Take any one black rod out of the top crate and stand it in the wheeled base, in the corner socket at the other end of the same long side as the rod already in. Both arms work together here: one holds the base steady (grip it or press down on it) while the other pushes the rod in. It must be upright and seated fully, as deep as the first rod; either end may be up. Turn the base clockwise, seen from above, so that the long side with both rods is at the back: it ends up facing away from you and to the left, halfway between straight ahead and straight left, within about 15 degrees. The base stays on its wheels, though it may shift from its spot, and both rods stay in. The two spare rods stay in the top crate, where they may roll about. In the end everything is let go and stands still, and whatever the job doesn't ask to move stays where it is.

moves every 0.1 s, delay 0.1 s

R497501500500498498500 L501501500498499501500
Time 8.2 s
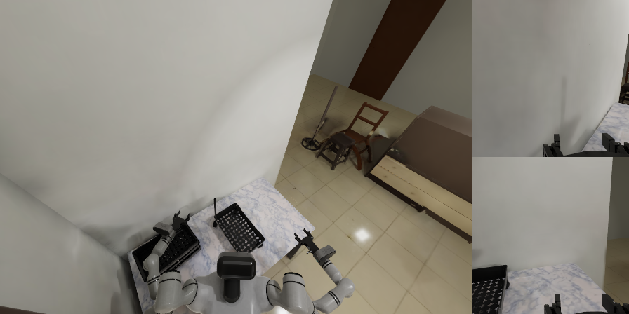C545 R608772365464527589593502537064e592755266 L426771391527527593596498473065e428760268

R494502499499496496500 L502502500497499501500
R488504498498492493500 L504503500494498503500
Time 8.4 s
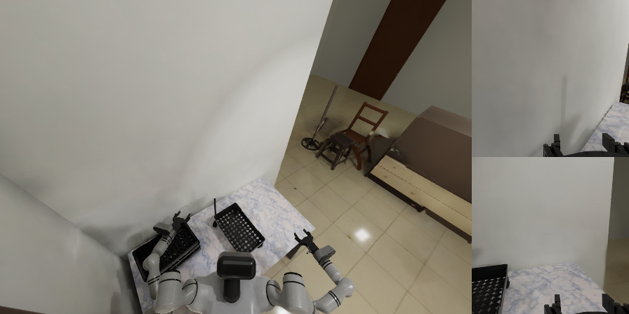C545 R608772364463528589592500538064e593754266 L426771390526529592596498474065e427760268

R483505498497489490500 L505505500491497504500e488495498
R478507498497485486494 L508506500488496506500e486496504
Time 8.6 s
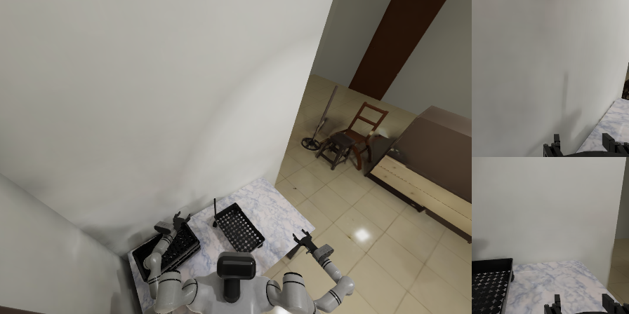C545 R605773364460532586590496544064e594754266 L427772390523534591597497476065e427759269

R475509497496482483494 L506508499486495508500
R473509496496481482493 L509509500484495509500
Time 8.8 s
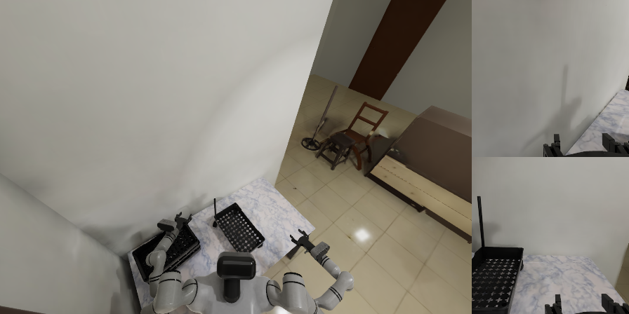C545 R600775364454539580583489554061e596753267 L428774390518543588598498480065e424759270

R473509496496480482500 L510509500483494508500
R473509496496481482495 L508507498483494508500e488496547
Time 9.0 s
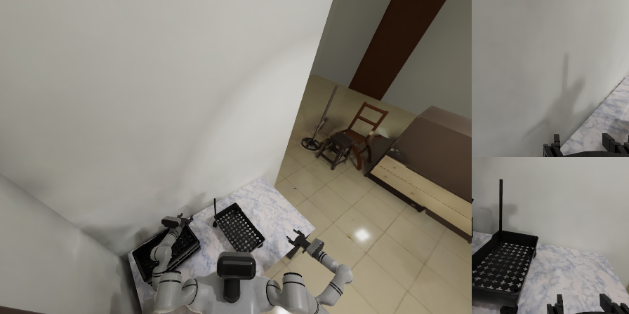C545 R594777363449547572573481565057e599751269 L430776389512555583599502485065e423759277

R474509497496481482500 L505506496483494508500e485490551
R473509497496481482495 L498504493484497511500
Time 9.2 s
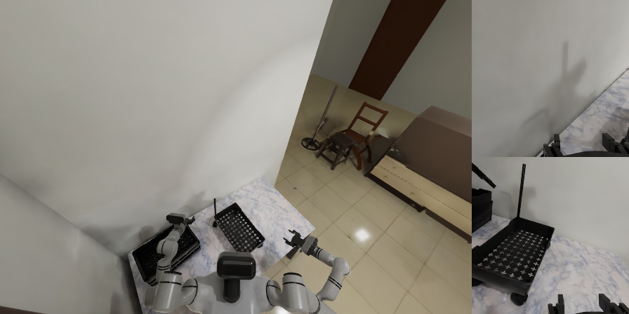C545 R588779362446556563561475575054e602749272 L431779388505566575599504490065e422759287

R474509497496481482500 L495503491485500511500
R474509496496481482495 L489504486487505512489
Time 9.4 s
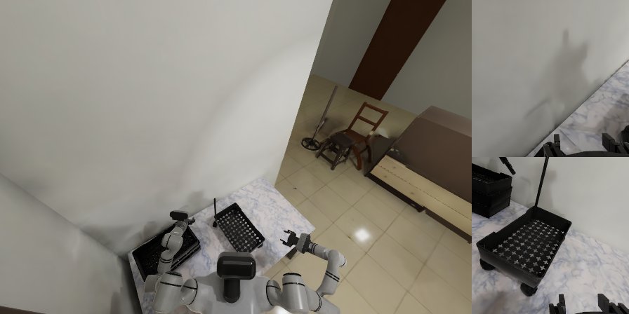C545 R583781362446565553547471584052e604748276 L431780386498574567599511490065e419756296

R475509497496481482500 L484503483488510513489
R474508497496480482495 L478504478488512513485
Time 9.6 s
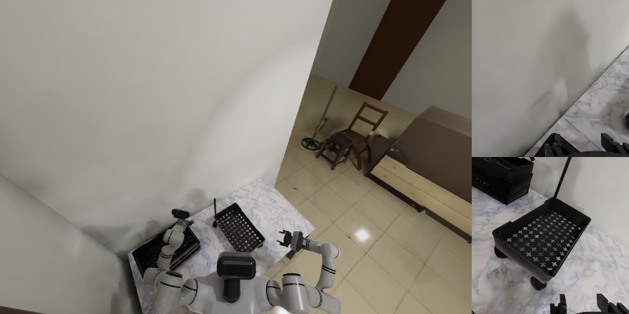C545 R577784361448573543531469590049e606746280 L428781383495579561597519484059e416753301

R475508498496480482500 L474502476489512513491
R475508498497480482495 L471503473489511512486
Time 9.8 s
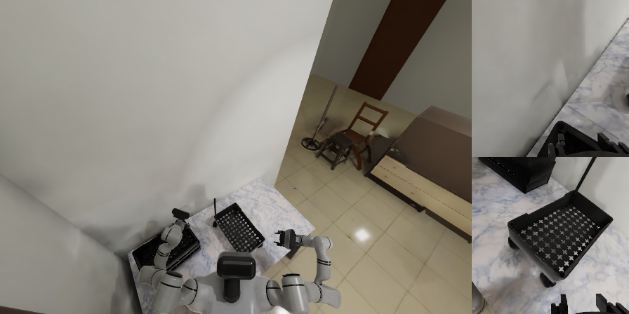C545 R571786360452581533514470594046e608744287 L424782379492583555593526473050e412750302

R475508498497481482500 L469503472488511512490
R475507498497481482495 L469503472488511513486e473477491
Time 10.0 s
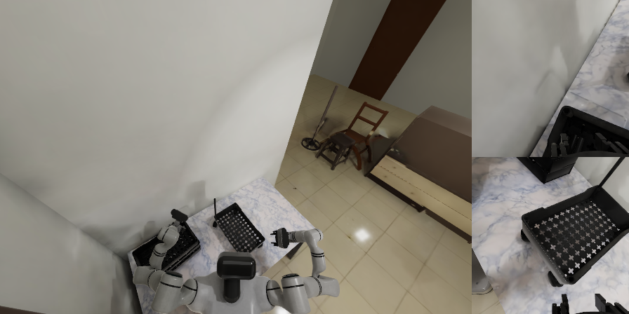C545 R566788359459588524498473596043e608742295 L418782374489587549587532463042e407746301

R475507499497480482500 L470503472488511513491e473476489
R477507500497480483495 L474505476489511512488
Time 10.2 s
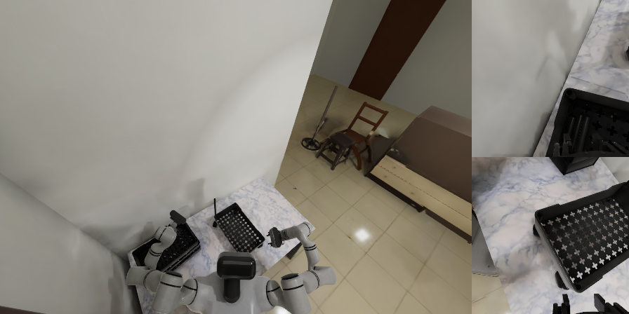C545 R561790358468593516481477596041e606740305 L412783368485589543581536453034e402742299

R479508500497481483500 L478506481490509511492
R482512500497483485500 L483515484491508509494
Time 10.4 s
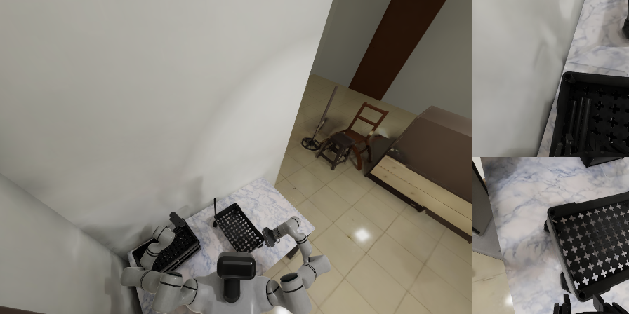C545 R557792358478597509466484592038e602738314 L407784364480591538574539445028e398739298

R483516500497485487500 L486522487492508507500
R490519499498488489500e482492520 L492525492494506505500e496498489
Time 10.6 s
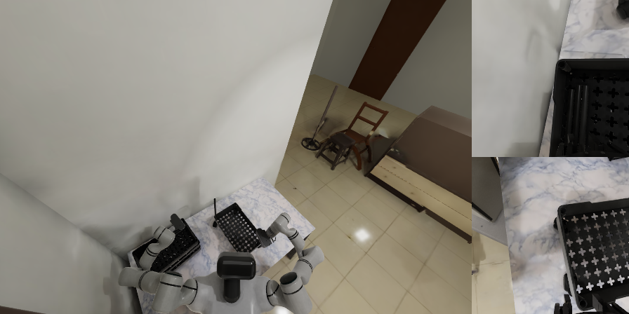C545 R554795358487599504454490588037e597736321 L404788361477591533567540438025e397738296

R495519500498489491500e488494514 L497524497496505503500e499501493
R500514502499493493500 L498519500498504502500
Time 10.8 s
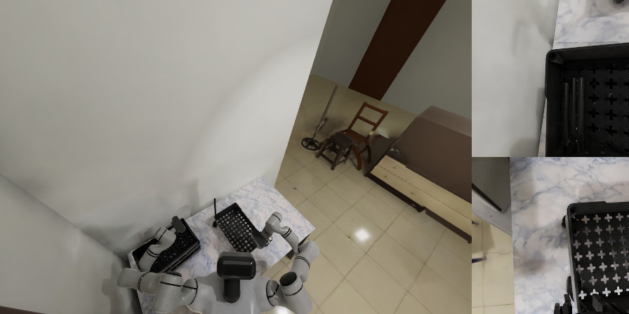C545 R552799357494600501446496584037e594735325 L403793360475592531563539433024e397738295

R499511502499496496500 L499515500498502502500
R498506500499497498500 L501508500
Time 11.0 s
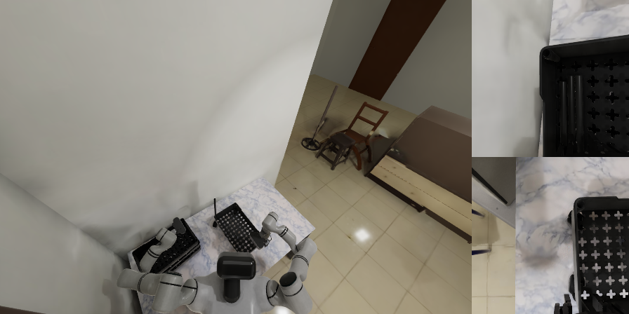C545 R552802358499600500442499581037e592734326 L402796360474592530561539431024e397738294

L501502501
hold
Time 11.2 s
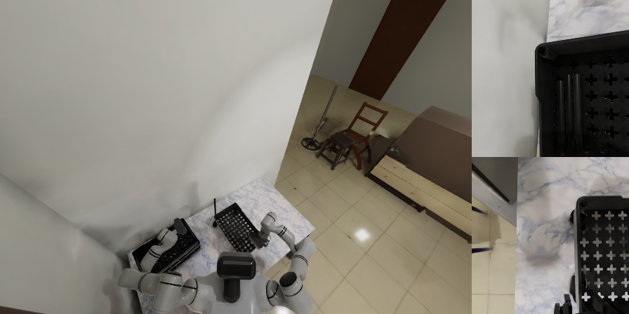C545 R552803358500600500441500581037e591735327 L402798359474592529560539431024e397739294

hold
hold
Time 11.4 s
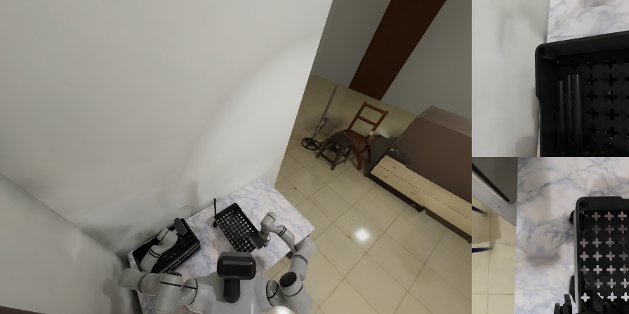C545 R552803358500600500441500580037e591735327 L403798359474592529560539431024e397739294

R499502499 L500502502
R497505499500501500500 L500505502
R497505499 L500505501
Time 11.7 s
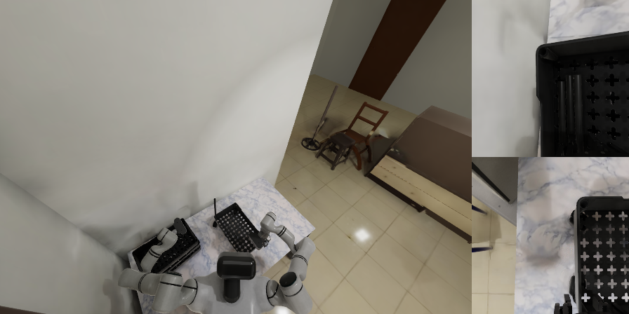C545 R552803358500600500441500580037e591735327 L402798360474592529560539431024e398739294

R498506498 L500505500
R498507498 L499506500
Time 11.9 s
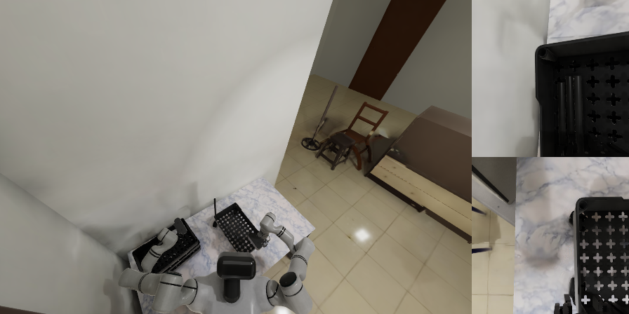C545 R551804358500600500441500581037e590735327 L403799360474592530560539431024e398739294

R498506499 L500506500500499499500
R499506500 L500506500
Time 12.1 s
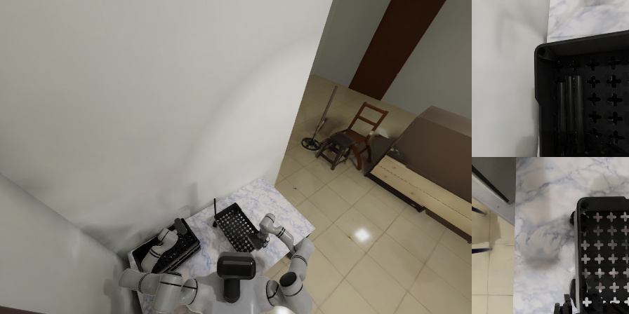C545 R551806357500600500441500581037e590736326 L402800361474592530560539431024e398740293

R500507500 L499506500
R499507499 L499506500
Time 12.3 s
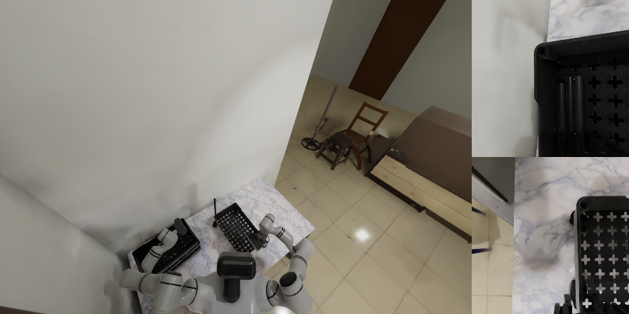C545 R551807357500600500441500581037e590737326 L402801361474592530561539431024e398740293

R499507499 L500504500
R500507499 L500503499
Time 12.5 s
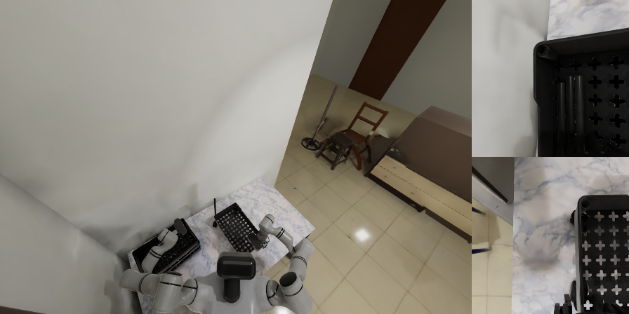C545 R550808357500600500441500581037e590737325 L402802361474592530561539431024e398740293

R500506500 L500503499
R500507500 L500503499
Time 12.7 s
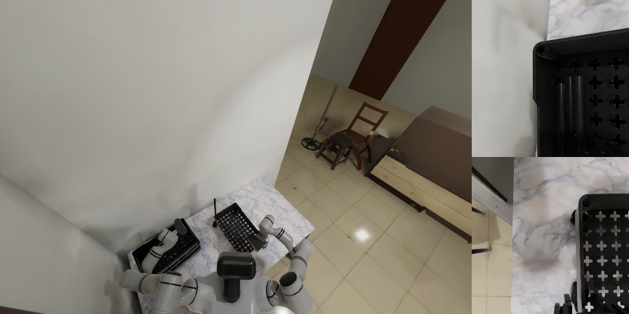C545 R550809357500600500441500581037e590738325 L402802361474592530561539431024e399740293

R500507500 L500503499
R500506499 L500503499
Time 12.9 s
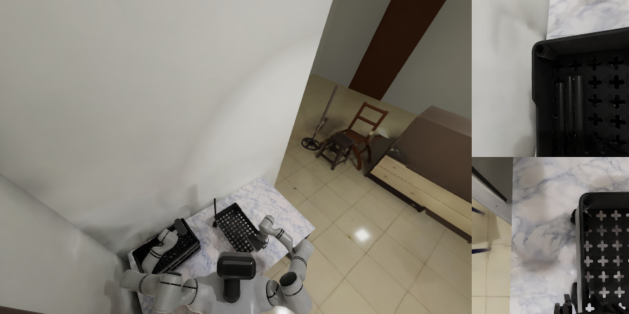C545 R550811357500600500441500581037e590738325 L402803361474592530561539431024e399741293

R499503500 L500504499
L500504499
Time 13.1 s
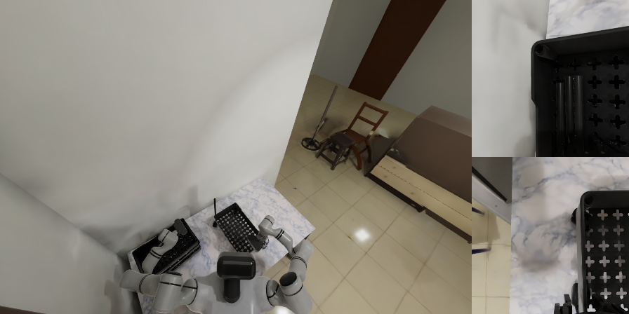C545 R550812357500600500441500581037e590739324 L402803361474592530561539431024e399741292

L500504499
L500505498
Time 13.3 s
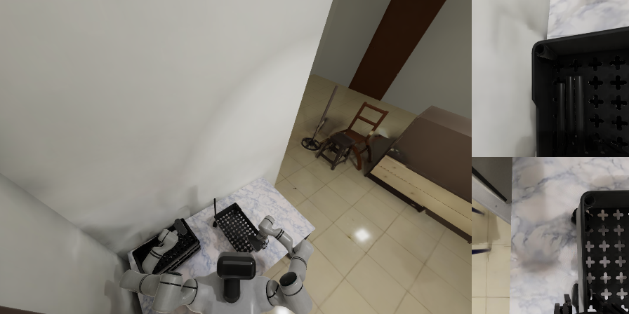C545 R550812357500600500441500581037e590739324 L402803361474592530561540431023e399741292

L500500500
L500500500500500500500
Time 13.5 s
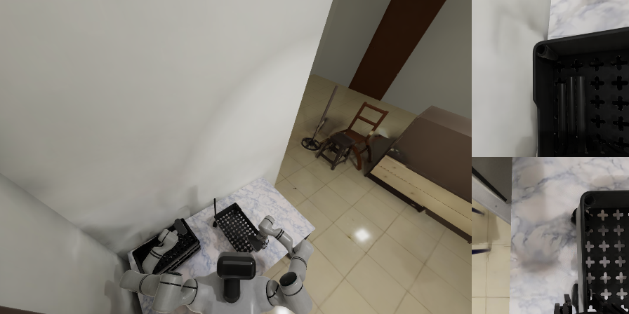C545 R550812357500600500441500581037e590739324 L402803362474592530561540431023e399741292

L500500499
hold
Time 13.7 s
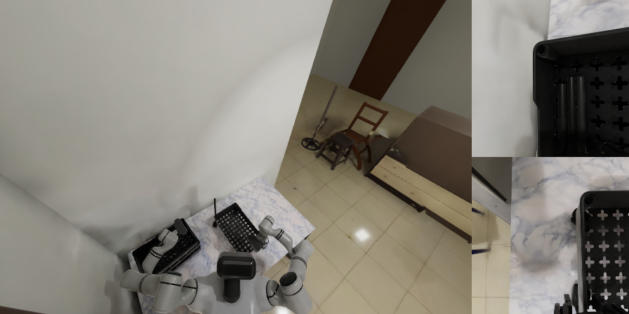C545 R550812357500600500441500581037e590739324 L402803362474592530561540431023e399741292

hold
hold
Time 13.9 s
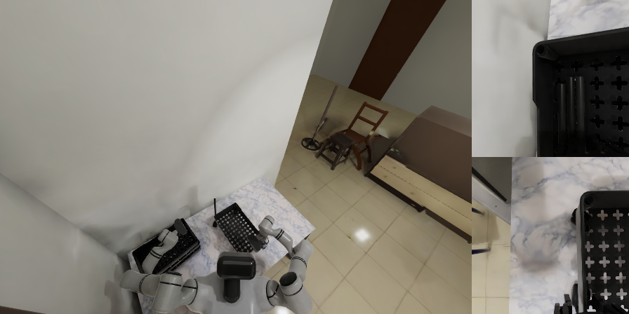C545 R550812357500600500441500581037e590739324 L402803362474592530561540431023e399741292

L501500499498499499500
L501500498495499497500
L502501497493499495500
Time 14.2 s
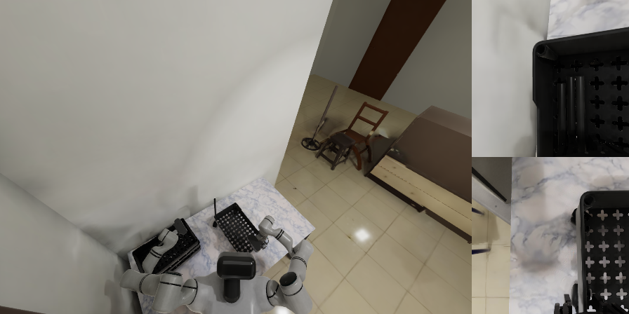C545 R550812357500600500441500581037e590739324 L402803362475592529562538431023e399741293

L503501497493499494500
R500500500500500500463 L505501495493500494500
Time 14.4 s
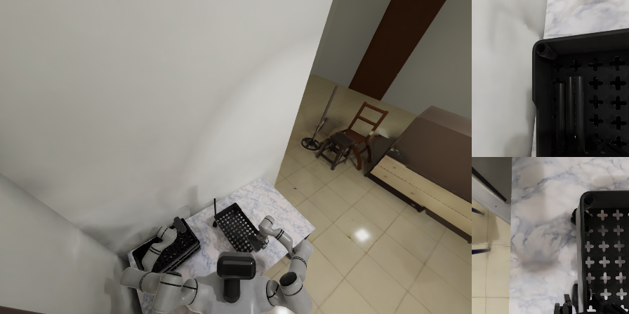C545 R550812357500600500441500581037e590739324 L402803361478594524563533430023e398739296

R500500500500500500463 L507502492494500494500
R500500500500500500476 L510501489496500496500
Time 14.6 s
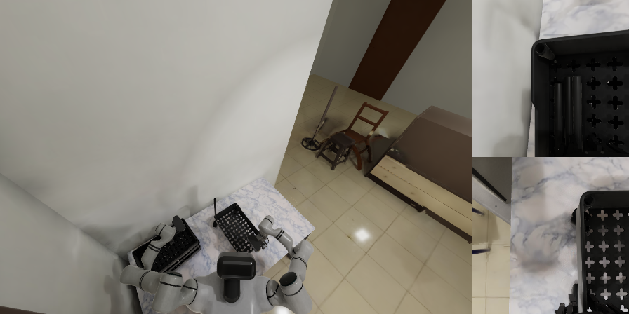C545 R550812357500600500441500581015e590739324 L403803360482596520564527429023e398738297

R500500499500500500494 L512500487
R500500499500500500494 L507497493497500497500
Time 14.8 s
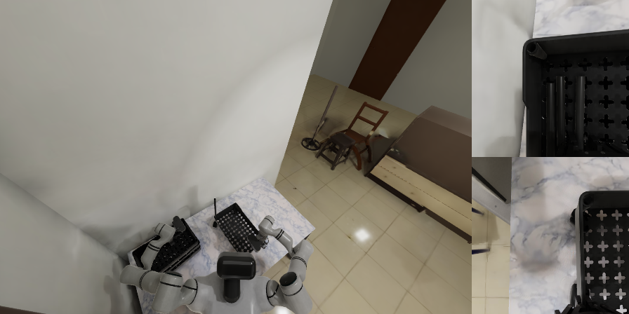C545 R550812357500600500441500581007e590739324 L405804358484597518565524428023e398738297

R500500500500500500494 L500496498494500495500
R501500500 L496497503494500496500
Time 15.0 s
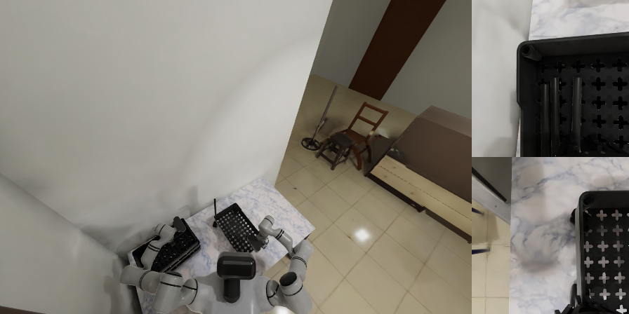C545 R550812357500600500441500581007e590739324 L406803357486598516565521427023e398738298

L494499508497500497500
L497503506498500497500
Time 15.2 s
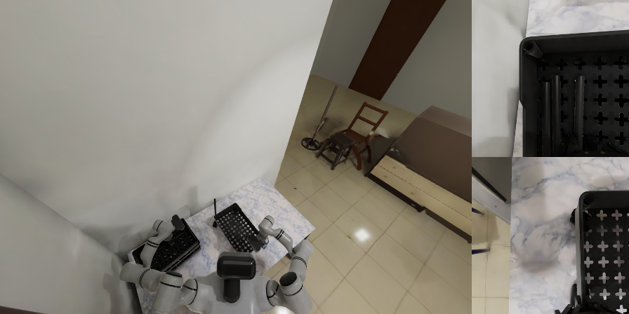C545 R550812357500600500441500581007e590739324 L405803357488599512566516426023e398736300

L499504503
L502503502499500498494
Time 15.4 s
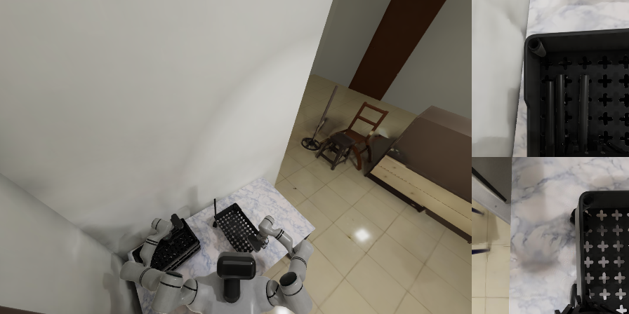C545 R550812357500600500441500581007e590739324 L404804358490599510566515426023e398736301

L502503501498500498494
L502502502499500499495
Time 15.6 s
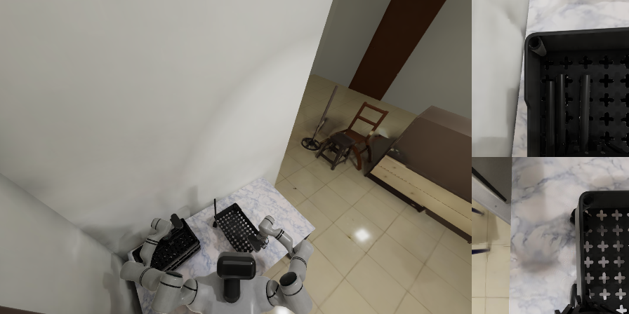C545 R550812357500600500441500581007e590739324 L404805358491599509566513426020e398736302

L502502502
L502502501500500499483
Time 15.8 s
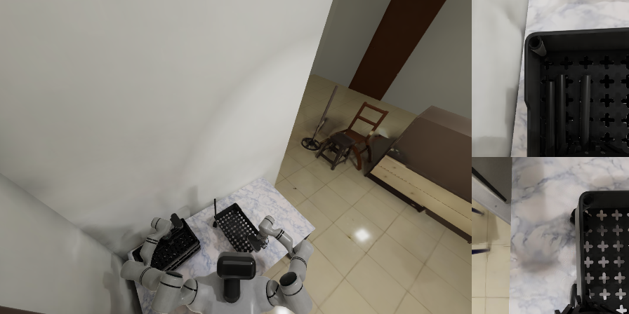C545 R550812357500600500441500581007e590739324 L404805358491599509567512426017e398736302

L502501501500500499483
L501500500500500500490
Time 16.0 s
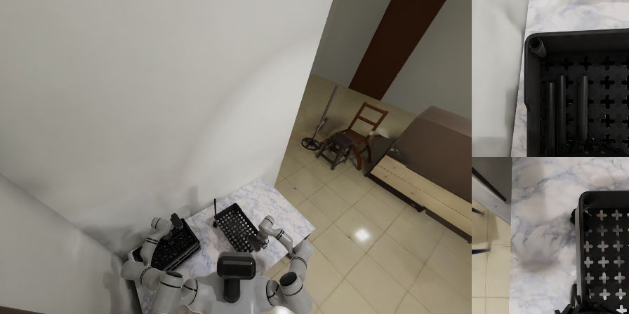C545 R550812357500600500441500581007e590739324 L404805359491599509566512426011e398736302

L501500500500500500490
L501500500500500500490
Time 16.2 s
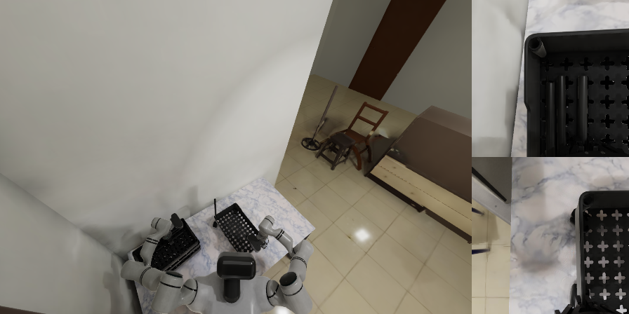C545 R550812357500600500441500581007e590739324 L404805359491599509566512426011e398736302

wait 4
L502492500500501498490
L504484500501501497490
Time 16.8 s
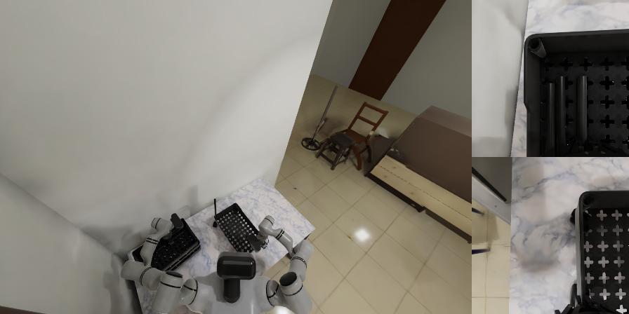C545 R550812357500600500441500581007e590739324 L405805358492599509566512426011e398736302

L507468501503502496490
L510457500503502495490
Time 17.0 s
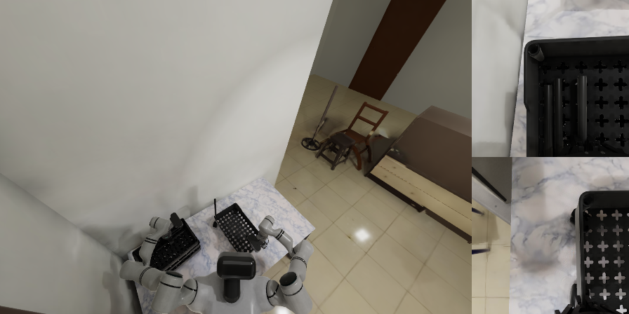C545 R550812357500600500441500581007e590739324 L406801358495599510566511426011e397734302

L512451500503502494490
L516450500504503493490
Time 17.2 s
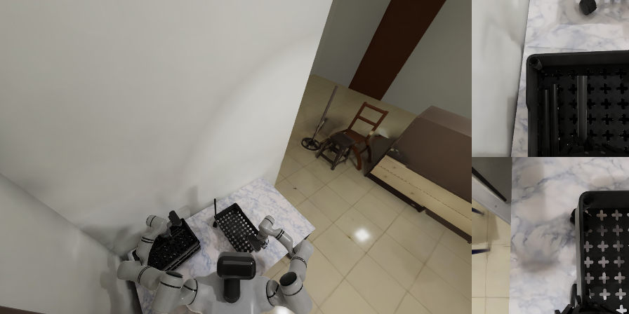C545 R550812357500600500441500581007e590739324 L409792358500599512566509425011e395731303

L528454500506504490490
L538457499506505487490e489478496
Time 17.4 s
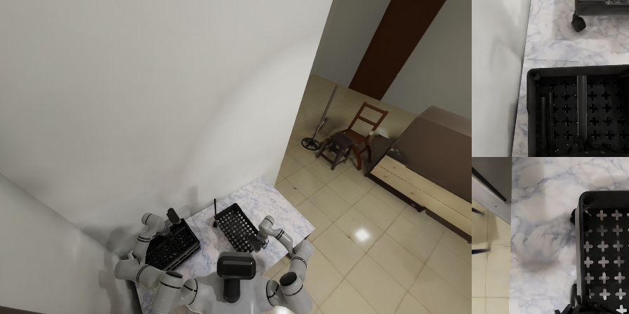C545 R550812357500600500441500581007e590739324 L413782358506599515565507424011e394728304

L550465499507507485490e490483494
L556470500508507485490
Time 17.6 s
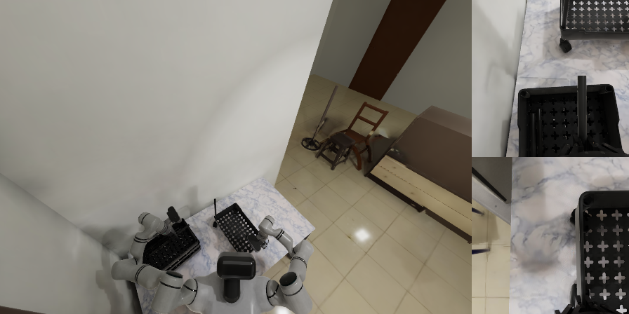C545 R550812357500600500441500581007e590739324 L423774357517597518562504422011e392725303

L561474499508506484490
L563474500509506483490
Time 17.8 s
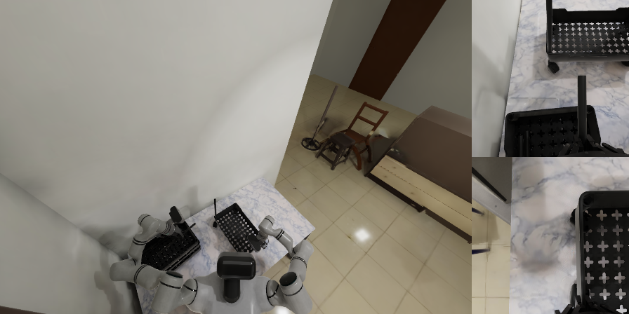C545 R550812357500600500441500581007e590739324 L434768357528593522560501420011e392725303

L564474500509507483490e505509502
L565474499508507483490e506510504
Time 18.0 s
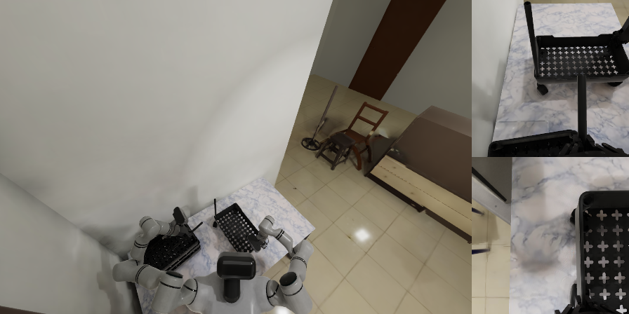C545 R550812357500600500441500581007e590739324 L447763356540588526556499417011e393727304

L564475497508507483490
L564476496509507482490
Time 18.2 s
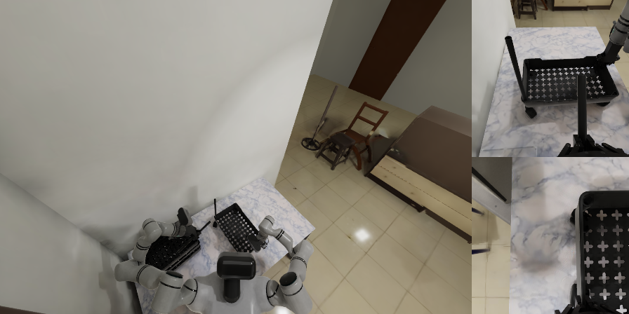C545 R550812357500600500441500581007e590739324 L460758355552581528552496415011e395730304

L565480492510507479490
L566484489511508477490
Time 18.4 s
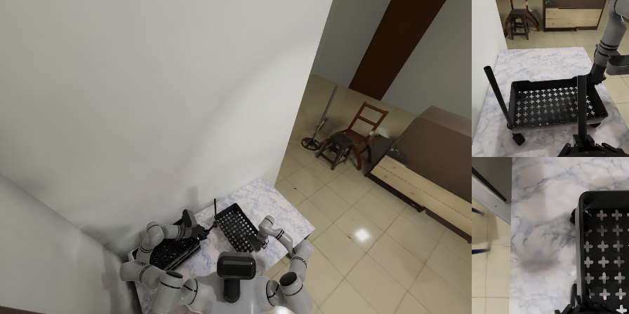C545 R550812357500600500441500581007e590739324 L473754354563571530547495412011e399735304

L564489486511508476490
L564490484510508475490
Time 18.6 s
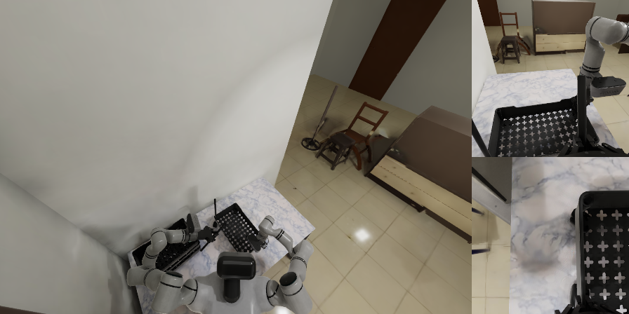C545 R550812357500600500441500581007e590739324 L486751351576558530540496408011e405745300

L557496483509507475490
L550500483509506475490
